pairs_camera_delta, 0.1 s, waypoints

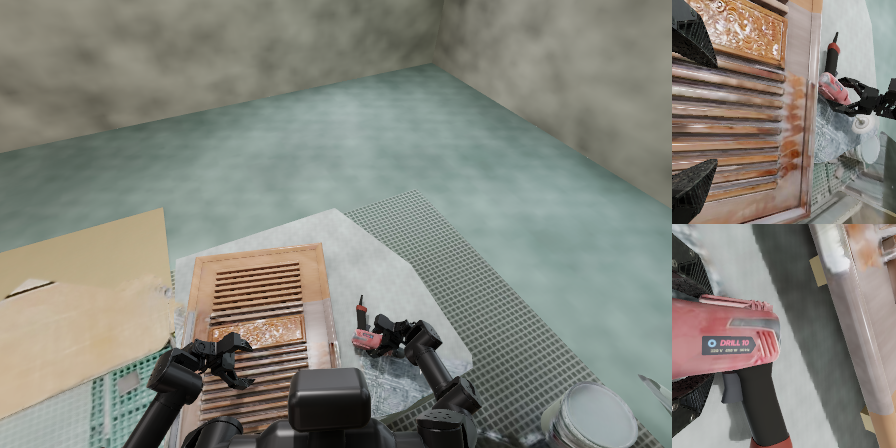R 138 509 1430, -59 41 69, 29 -69 66, 74. L -267 483 1139, 61 42 67, 23 71 -66, 95. Camera 1414, 0 -68 -73

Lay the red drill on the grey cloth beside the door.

R: position x=+0 y=+11 z=+13 rotation rx=+0.1 ry=+0.2 rz=+0.1 grip=-41 | L: position x=+0 y=+0 z=+0 rotation rx=-0.3 ry=-0.6 rz=-0.3 grip=-1
